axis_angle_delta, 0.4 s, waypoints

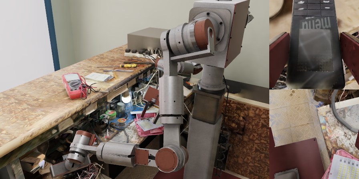R 245 201 158, 13 56 -82, 97 -24 0, 83. L 421 623 41, 62 -30 -72, -45 -89 -1, 48. Camera -296 1150 824, 50 -76 -42, -83 -55 0

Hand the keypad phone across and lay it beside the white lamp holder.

right position: -0.1 -0.1 -0.4; rotation: -0.77 0.12 -0.63 0.5; gripper: 8.4
left position: 0.0 0.0 -0.2; rotation: 0.33 0.69 -0.65 0.3; gripper: 3.6
